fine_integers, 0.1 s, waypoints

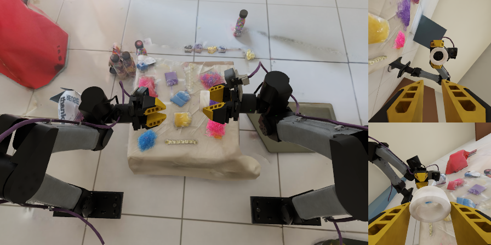R 296 -52 397, 5 99 -10, 88 -9 -47, 63. L 268 79 381, 9 -99 -4, 47 1 88, 28. Camera 47 6 962, 31 1 -95, 3 -100 0
29591,-5181,39659,-15185,-8588,-8494,6331,26821,7919,38082,15534,4687,-3084,2762

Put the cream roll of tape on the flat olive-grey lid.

29889,-11929,37757,-16847,-10058,-6848,2222,26699,13492,37695,15664,4880,-3340,2835
